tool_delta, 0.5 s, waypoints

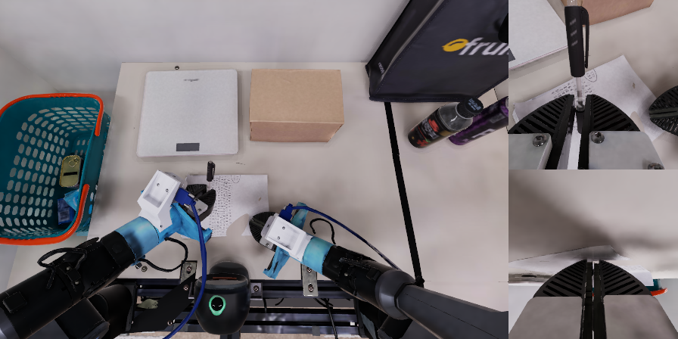R 2 565 32, -70 61 38, -48 -1 -88, 0. L -109 506 92, 50 67 55, 83 -18 -53, 10. Camera 583, -1 96 28, 100 1 0

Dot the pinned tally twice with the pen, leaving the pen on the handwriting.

R464472485513489493500 L496522506520448465490
